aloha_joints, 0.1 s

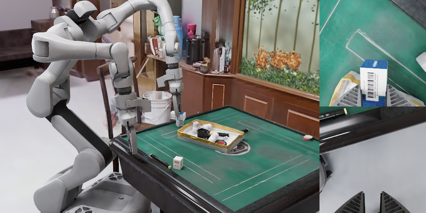R joints 63 -80 -117 -117 74 -79 11, 446 -390 150, 14 -4 -99, 62 -78 11, 22. L joints -78 37 152 -115 12 -15 -33, 466 149 118, 17 -12 -98, -5 99 -13, 33. Camera 1032 -1661 847, -33 88 -34, 94 35 0
[-1.363, 0.647, 2.648, -2.014, 0.202, -0.269, -0.579, 0.28, 1.105, -1.396, -2.047, -2.035, 1.294, -1.384, 0.191, 0.18]

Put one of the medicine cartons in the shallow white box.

[-1.332, 0.578, 2.574, -1.836, -0.005, -0.238, -0.690, 0.24, 1.105, -1.396, -2.047, -2.035, 1.294, -1.384, 0.191, 0.20]
